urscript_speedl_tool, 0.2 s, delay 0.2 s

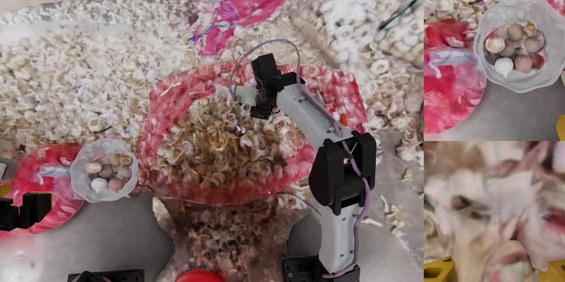R 165 700 392, 1 94 34, 19 -33 92, 51. L -408 513 66, 8 87 49, 99 -1 -15, 94. Camera 789, 0 94 34, 100 0 0

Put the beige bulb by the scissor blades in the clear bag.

speedl(in_tool([-0.001, 0.000, 0.004, 0.00, 0.00, 0.00]), a=5) # right
rq_move(120) # right
speedl(in_tool([0.000, 0.000, 0.000, 0.00, 0.00, 0.00]), a=5) # left
rq_move(1) # left
